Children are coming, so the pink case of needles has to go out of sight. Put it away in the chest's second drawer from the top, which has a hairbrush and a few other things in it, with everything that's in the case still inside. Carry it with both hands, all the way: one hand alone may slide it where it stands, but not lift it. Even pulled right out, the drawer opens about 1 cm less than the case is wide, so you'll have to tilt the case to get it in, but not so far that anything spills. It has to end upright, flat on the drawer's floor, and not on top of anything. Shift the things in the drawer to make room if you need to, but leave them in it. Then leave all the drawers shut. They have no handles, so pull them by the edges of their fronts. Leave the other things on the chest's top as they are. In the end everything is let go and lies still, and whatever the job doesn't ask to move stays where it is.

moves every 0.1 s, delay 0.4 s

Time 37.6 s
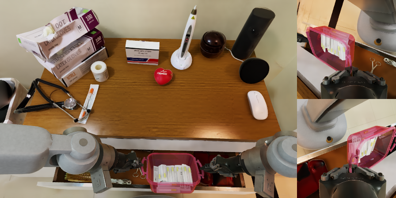C561 R554688281450586504419452534007e652592217 L502683281550587505418549469006e387570269

R499515508 L499514509e503511501
R499513508 L500512509
R500511509 L500511511
R500511509e497506511 L500511511
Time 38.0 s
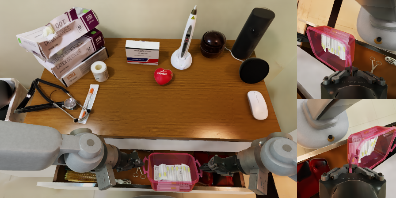C561 R555696283450587504419452534007e649598217 L502691284550587505418549469006e390574273

R500511509e498505512 L500510511
R500511509 L500509511
R500511509 L500510511
R500512508 L500511510501500500495
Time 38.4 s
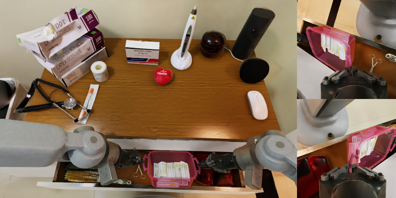C561 R554700286450586504420452535007e647604219 L502696287550587505418548469006e392577274

R500512508504500499493 L500511509505500500495
R500513507508500499493e502497501 L500511508508500500495e501512497
R499513502508499499493e503495499 L500512503508501501495e501514496
R501513501508498498493 L501511502509501501495
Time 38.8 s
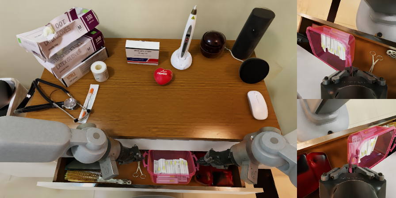C561 R555704290450586504419452534007e646606222 L502700291550587505418549469006e394579276

R501513502510498497493 L502511503511501502495
R500514499511498497493 L500513499511501502495
R499515497512498496493 L499515497512501503495
R499516497513498495493 L499516497513501504495
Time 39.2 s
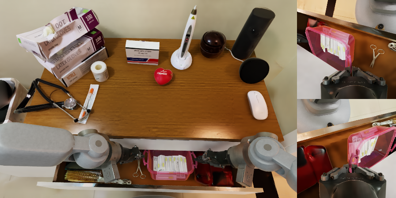C561 R555709294451586513418450528007e645607221 L502705294549586514417551476006e395583275

R498517496513499494493 L499517496513501505495
R498516496513499493493 L498517496513501506495e510529494
R497517494512499492493 L498519494513501507495e509534489
R498519493512499492493 L499520494513500507495
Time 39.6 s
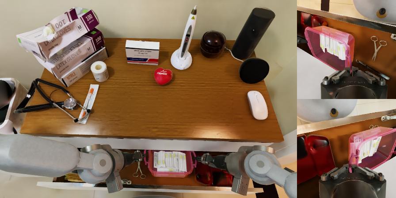C561 R556714296456585528414451517007e645607218 L503709296546583530416552487006e398589276

R499520493508499493493 L500519495509500505495
R499519491503500495493 L500517495504501504495e504522486
R498514495502500497493 L499514498503501503495e497520480
R498509496 L499508498
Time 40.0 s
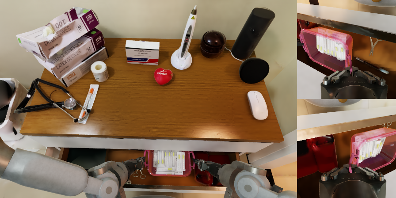C561 R555720297466582545409459505007e642611215 L503716295540579547411546498006e402600275

R499508497 L500506499
R500508498 L501505501e495510484
R500509498 L501506501e493512479
R498507497500500499493 L498506500
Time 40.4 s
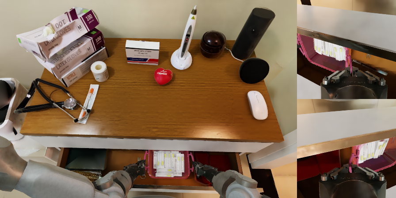C561 R555725295471581550406465503007e639615213 L503722293536578552409541502006e405609271

R499506498 L499505501
R499506498 L500505501500500501495e497509484
R500507498 L501505500e495512480
R498505498 L499503500
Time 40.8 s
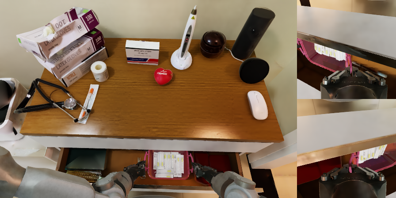C561 R556728295472581551406466503007e638616213 L503725293536577552409541502006e404613266

R497503498 L498503500
R497503497 L498503499e499502494
R497503496 L498503498e499502494
R497503496 L498503498
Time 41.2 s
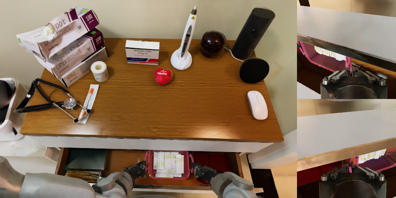C561 R556730295473581551406467503007e637617213 L503726293536577552409541502006e403615261

R497503496 L498503498
R497503496 L498503498
R497503496 L498503498
R497503496 L498503498
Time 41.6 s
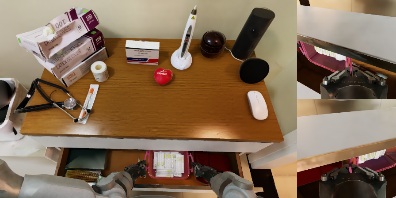C561 R556730296473581551406467503007e637618213 L503726294536577553409541502006e402616260

R497503496499499500514 L498503498500500501515
R497503496499499500513 L498503498500500501515
R497502496499499501511 L499502498500500500513
L503499498500501499505
L502499499
hold
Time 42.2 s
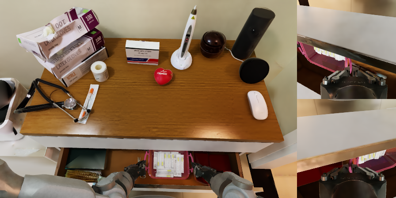C561 R556730295473582551406467503012e637618213 L503727294535578553408540502012e402616259

hold
R502497498 L499496497499501500500
R502494496499500502500 L498493495497501500500
R502484490498499505500 L493482490496502498500
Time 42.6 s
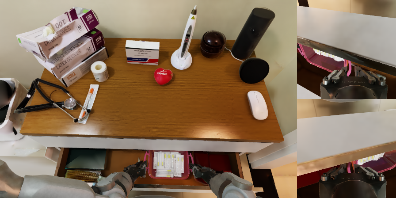C561 R555730295472582550406466503019e637617213 L503727293535578553408540502020e402616259

R503475487498499507500 L489473486495503496500e470478478
R502465483499499507500 L483464481496502493500e461469467
R498458480500499506500 L482457480497501489500
R496457475501500505500 L484454480498501491500
R495457472501500505500 L487453484500500495500
